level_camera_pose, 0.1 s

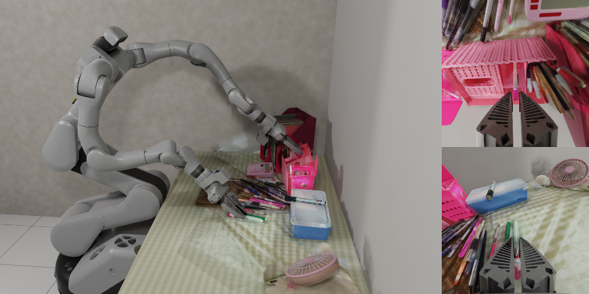R 89 855 1550, 72 67 -18, -39 17 -91, 14. L 377 730 1941, 76 64 -8, 11 0 99, 19. Camera 880, 0 34 94, 100 0 0
R522714638572567482461517409014 L594682735576564492511500599019

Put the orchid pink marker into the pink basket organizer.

R522712638572567482461517409000 L593680735576564492511500599020
